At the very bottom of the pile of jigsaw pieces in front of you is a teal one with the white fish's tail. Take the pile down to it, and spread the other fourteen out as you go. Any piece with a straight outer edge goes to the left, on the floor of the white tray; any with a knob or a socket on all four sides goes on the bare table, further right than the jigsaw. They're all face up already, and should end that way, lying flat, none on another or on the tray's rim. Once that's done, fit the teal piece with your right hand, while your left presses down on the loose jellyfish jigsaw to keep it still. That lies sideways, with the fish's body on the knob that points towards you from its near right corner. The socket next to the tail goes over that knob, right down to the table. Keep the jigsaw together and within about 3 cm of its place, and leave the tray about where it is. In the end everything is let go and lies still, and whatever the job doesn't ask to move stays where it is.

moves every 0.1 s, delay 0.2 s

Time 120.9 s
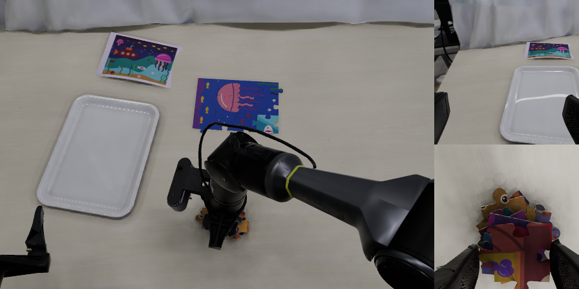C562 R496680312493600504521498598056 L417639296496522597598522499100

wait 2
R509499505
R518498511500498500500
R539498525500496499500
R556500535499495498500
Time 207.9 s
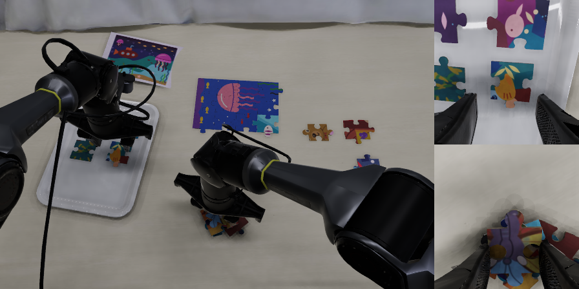C562 R498688312503600500592497460039 L444674343493600503597507478052

R501500500500500500505
hold
R501492500
R501484499
R501485499
R499487501
R499490501
R499492501
R500492500
R500492500
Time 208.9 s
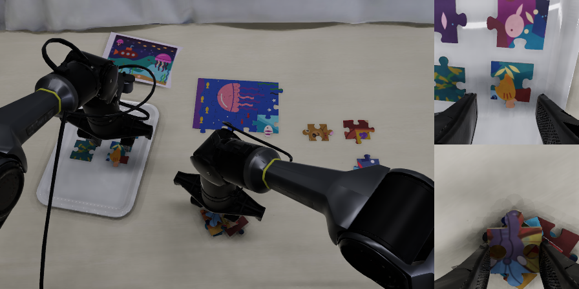C562 R498687312503600500592497460039 L444674343493600503597507478052

R499493501
R499496501
hold
hold
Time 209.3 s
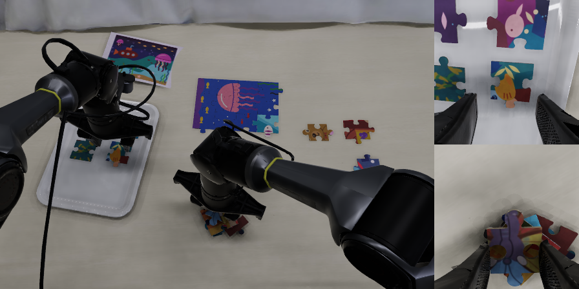C562 R498685312503600501592498460039 L444674343493600503597507478052

hold
R509499505500498501500
R518497510501495501500
R541498519501490501500
R559501525500487500500
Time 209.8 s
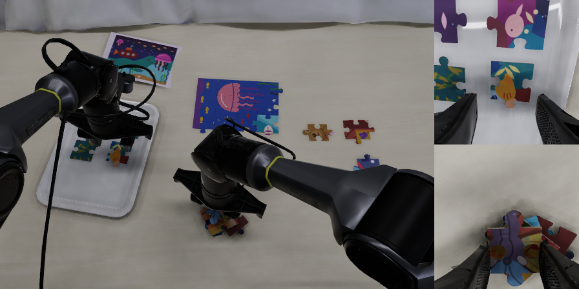C562 R499684313502600501592498461039 L444674343493600503597507478052

R570504530500484500500
R573504532501482501500
R573504532501481501500
R572504531501481501500
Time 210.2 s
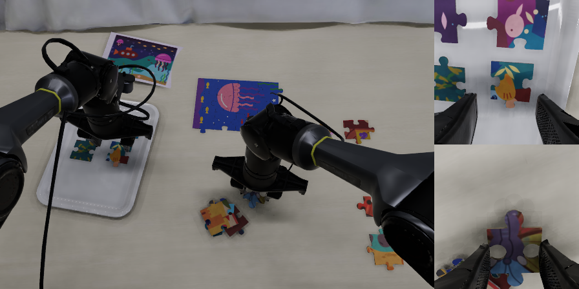C562 R519683322503600501597498475039 L444674343493600503597507478052

R564505528500483501500
R558507525500485501500
R540511517500489501500
R525515512500492501500
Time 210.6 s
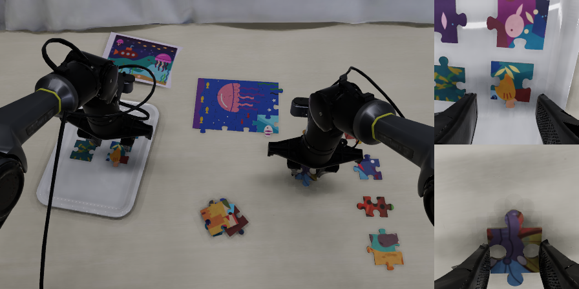C562 R543683333502600501600498495039 L444674343493600503597507478052

R511519507500496501500
R502521504
R499518503
R499515501
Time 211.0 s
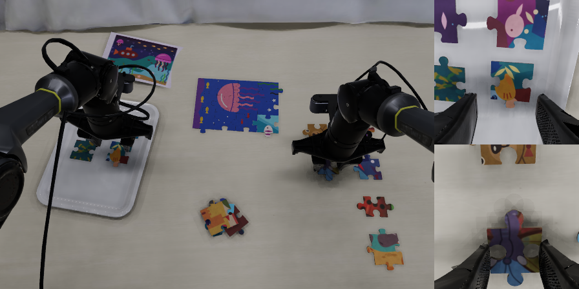C562 R552687337502600501600498504039 L444674343493600503597507478052

R499511499
R499509498
R499508497
R500508497
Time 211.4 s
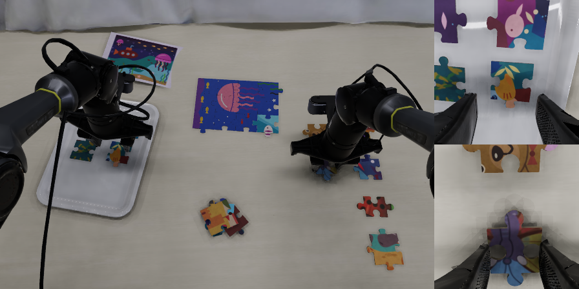C562 R551689338501600502600499505039 L444674343493600503597507478052

R500508497
R500506498
R500504499
hold
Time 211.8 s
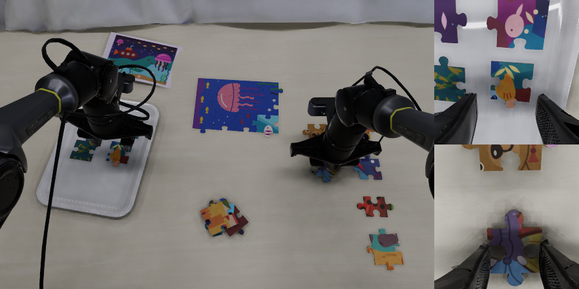C562 R551690337501600502600499504039 L444674343493600503597507478052

hold
hold
hold
R500500500500500500514
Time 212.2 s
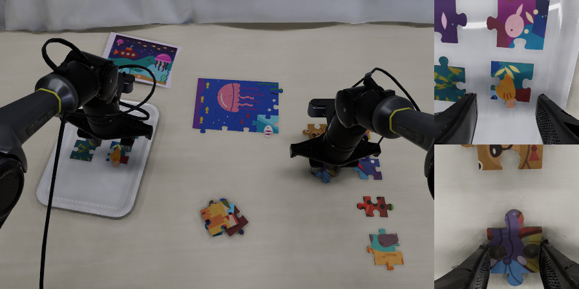C562 R551691337501600501600499503039 L444674343493600503597507478052

R500500500500500500509
R500493499
R500486499
R491480493499498500500
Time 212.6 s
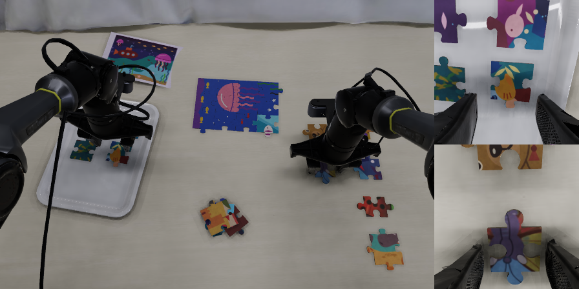C562 R551691337501600501600499503049 L444674343493600503597507478052

R481474489500495500500
R458477480500490500509
R438482471501486500509
R427488464501484500514
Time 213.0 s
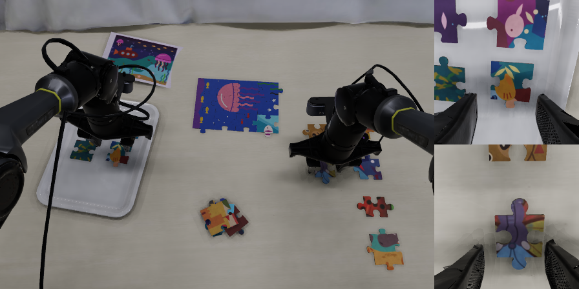C562 R548686335500600501600499507050 L444674343493600503597507478052

R425492461500484499510
R426494461500484499505
R427494462501484500500
R433496468501486500500
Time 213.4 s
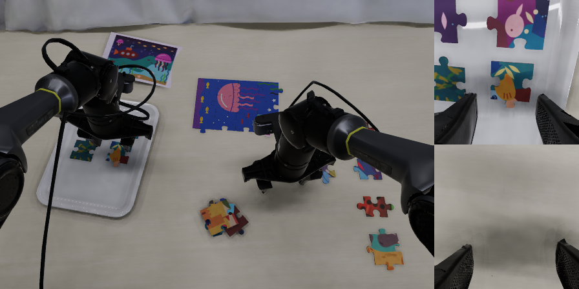C562 R524684325500600502597500525065 L444674343493600503597507478052

R440497471501487499500
R457499479501491499500
R472501486501494499500
R486504494501497499500
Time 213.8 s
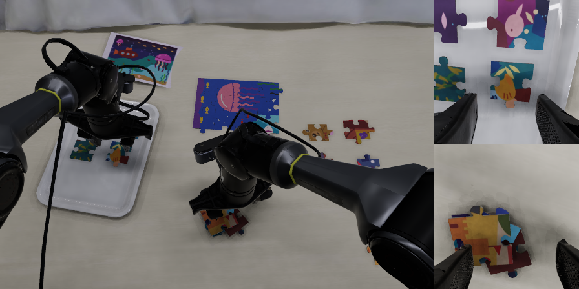C562 R502683314499600502591500541066 L444674343493600503597507478052

R493507500
R496505502
R497503502
R497499503
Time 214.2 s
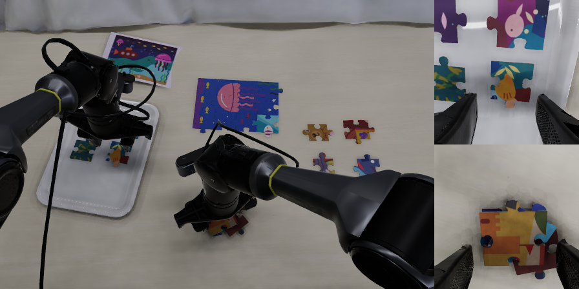C562 R498686311500600501589499545066 L444674343493600503597507478052

R496498503
R497498503
R497498503
R497498503
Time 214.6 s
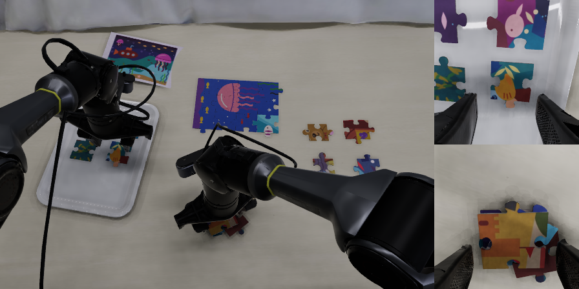C562 R498687311501600501589499545066 L444674343493600503597507478052

R497498502
R497498501
R498499500
hold
hold
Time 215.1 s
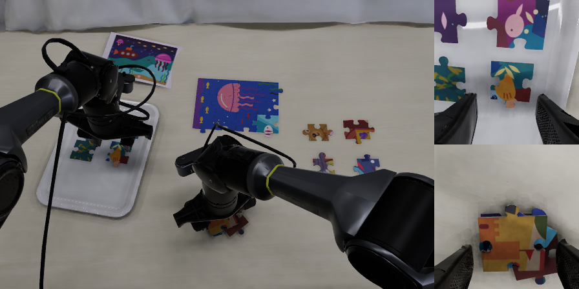C562 R497686312500600502589499545066 L444674343493600503597507478052

hold
R500502500
R500504500
R500506501
R500507501
R501507500
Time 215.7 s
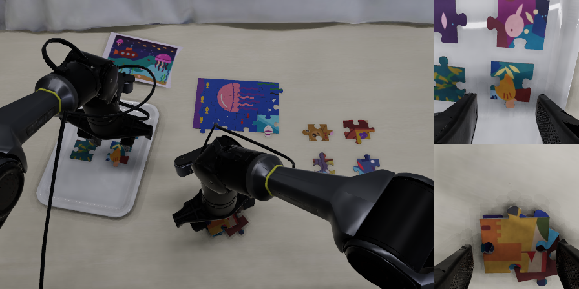C562 R497687312500600503589499545066 L444674343493600503597507478052

R501506500
R501504499
R502503499
R503502499
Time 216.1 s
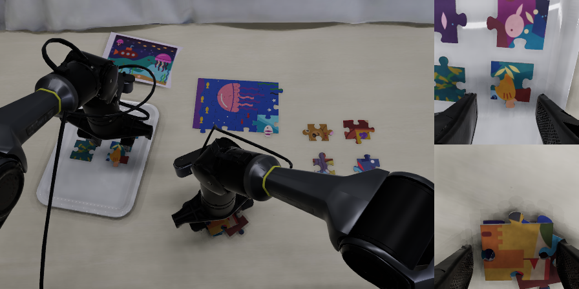C562 R496688312500600503589499545066 L444674343493600503597507478052

R503502498
R503502499
R503502499
R502502499
R502501499
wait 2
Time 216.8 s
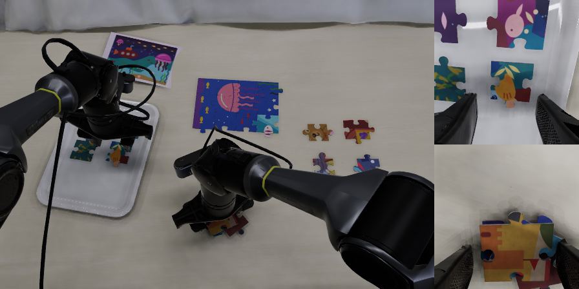C562 R496689312500600503589499545066 L444674343493600503597507478052

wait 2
R500500500500499500482
R500500500500499500482
R500500500500500500491
R500500500500500500494
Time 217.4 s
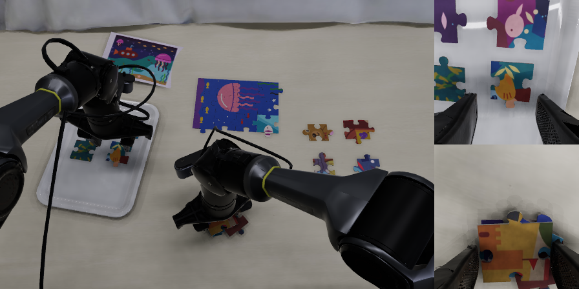C562 R497689312500600503589499545056 L444674343493600503597507478052

R500500500500500500494
R500500500500500500494
R500500500500500500504
hold
R500492500
R500484499
R500485500
R499487501
R498490502
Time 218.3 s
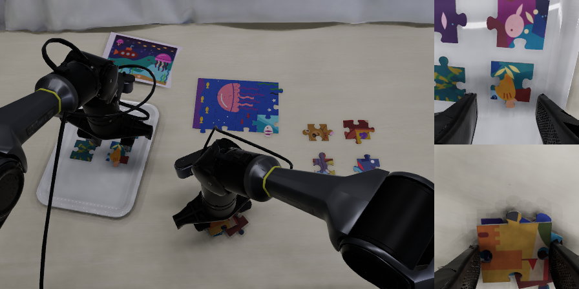C562 R497688312500600502589499545054 L444674343493600503597507478052

R498492502
R498492502
R498492502
R498494502
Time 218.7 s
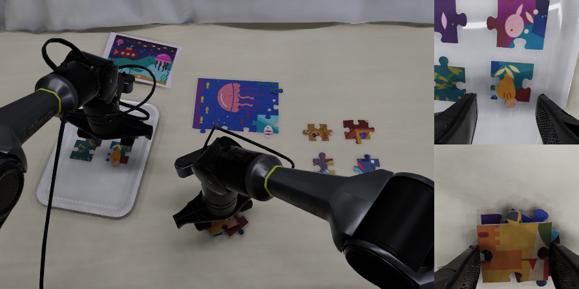C562 R497687312501600502589498545054 L444674343493600503597507478052

R498496501
hold
hold
hold
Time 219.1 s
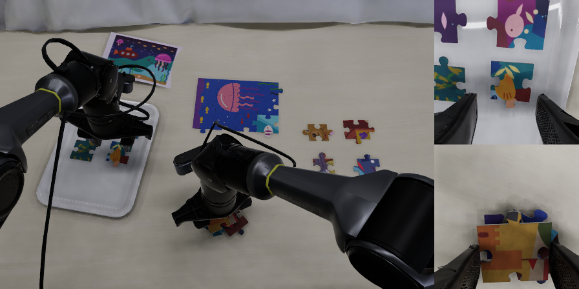C562 R497685312500600503589499545054 L444674343493600503597507478052

hold
R510498502501502500500
R519497504501505500500
R542498505500510500500
R563502506500515499500
R574504507500517500500
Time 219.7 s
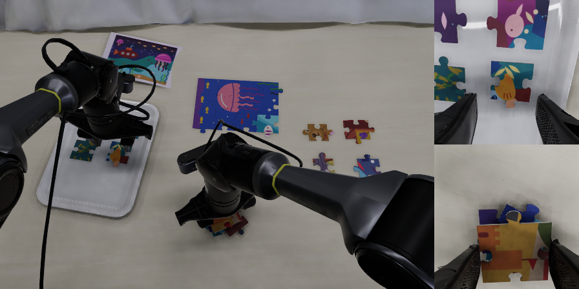C562 R500684312500600503590499543054 L444674343493600503597507478052

R575505507500518500500
R575505507501518500500
R575505507501517500500
R568506505501515500500
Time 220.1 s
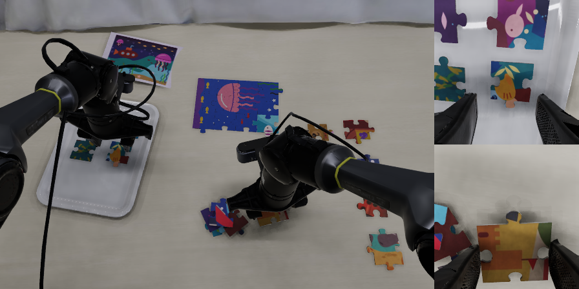C562 R524683314502600502597498524054 L444674343493600503597507478052

R561507505501513499500
R543510503500509499500
R529513501500506500500
R515517500500503500500
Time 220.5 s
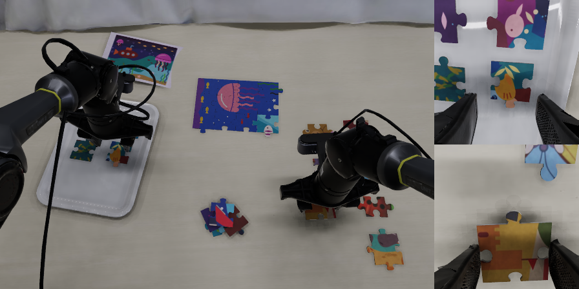C562 R546684316502600503600497506054 L444674343493600503597507478052

R507520499
R503518498
R503515497
R503511497
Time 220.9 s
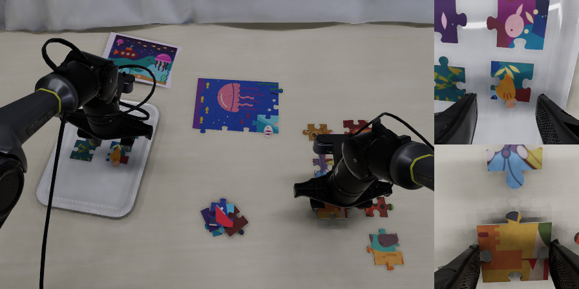C562 R551687317502600504600498503054 L444674343493600503597507478052

R503509496
R503507496
R503507496
R503507496
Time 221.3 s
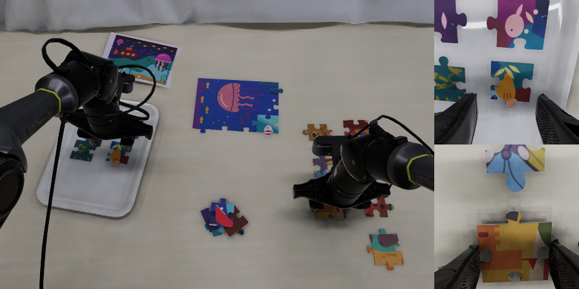C562 R551689317502600504600498503054 L444674343493600503597507478052

R503507496
R502506496
R501504498
hold
hold
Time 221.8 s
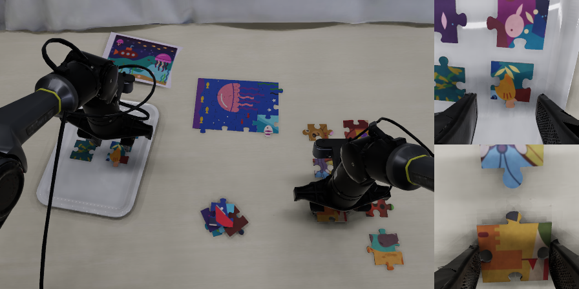C562 R551690316503600503600497503054 L444674343493600503597507478052

hold
hold
R500500500500500500514 L510500495500499499500
R500500500500500500509 L521500489
R500493499 L543500475500498497500
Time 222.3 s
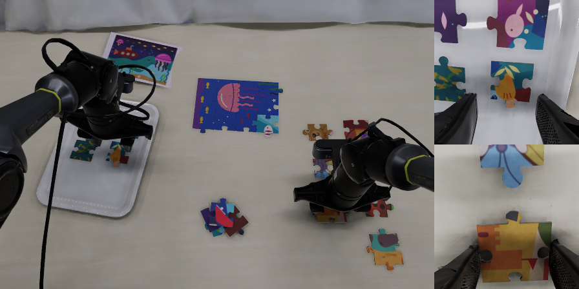C562 R551691316503600503600497503057 L444674343493600503597507478052

R500487498 L562501463500497496500
R510477499 L572501456499496495500
R521469502 L575501455500495494500
R528470504 L574501454499494495500
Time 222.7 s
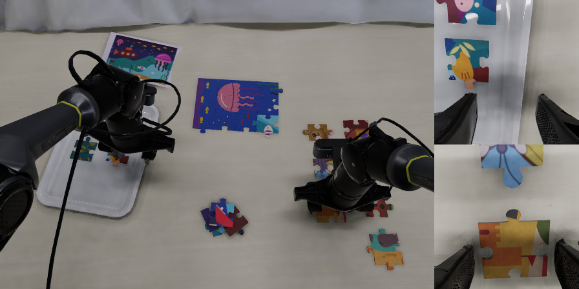C562 R552689316503600503600497503063 L458674334495600502597506478052

R529474505 L573502453499494495500
R518483504 L568503459499494495500
R508489503 L563504466500495495500
R500492503 L546511477500496496500
